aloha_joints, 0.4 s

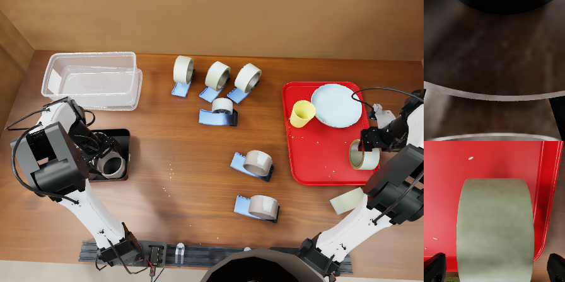R joints -34 120 99 -69 0 -36, 337 -473 107, 0 0 -100, 3 -100 0, 72. L joints 29 122 82 -75 9 -19, 267 362 48, -28 -33 -90, 76 -65 0, 80. Camera 0 13 908, 39 2 -92, 5 -100 0
[0.510, 2.129, 1.439, -1.305, 0.151, -0.332, 0.86, -0.597, 2.088, 1.735, -1.197, 0.006, -0.633, 0.77]

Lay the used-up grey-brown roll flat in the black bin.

[0.509, 2.127, 1.440, -1.305, 0.151, -0.328, 1.00, -0.597, 2.088, 1.733, -1.198, 0.006, -0.633, 0.11]
